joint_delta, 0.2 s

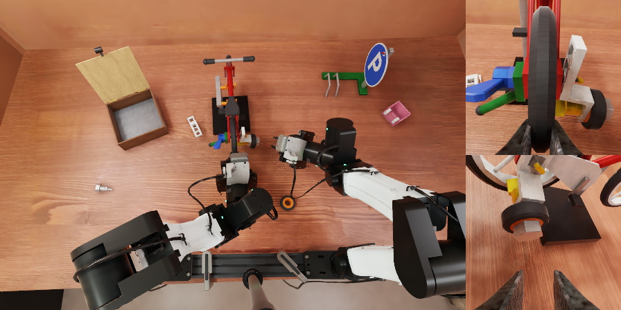R joints 8 91 30 21 -44 -61, 327 -90 89, 45 76 -47, 86 -24 45, 23. L joints -63 96 28 35 -60 -30, 281 30 111, 96 5 -26, 5 -100 0, 15. Camera 60 23 786, 32 2 -95, -1 -100 -2

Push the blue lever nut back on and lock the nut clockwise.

R565415449497732795499 L500500500500500500493
